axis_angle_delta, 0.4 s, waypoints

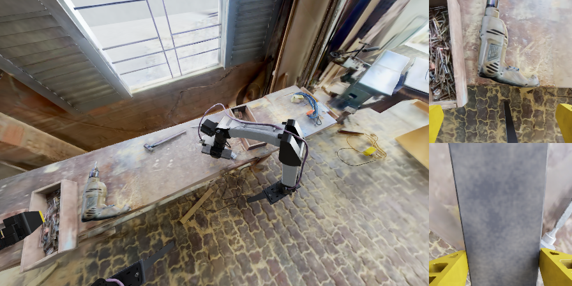R 337 -190 93, 9 9 -99, 74 -67 1, 58. L 272 475 314, 46 -1 -89, -1 -100 0, 94. Camera 62 -41 724, 45 -22 -87, -44 -90 0

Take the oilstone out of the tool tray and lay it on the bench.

right position: 0.2 6.4 0.9; rotation: 0.32 -0.34 0.88 9.7; gripper: 1.7
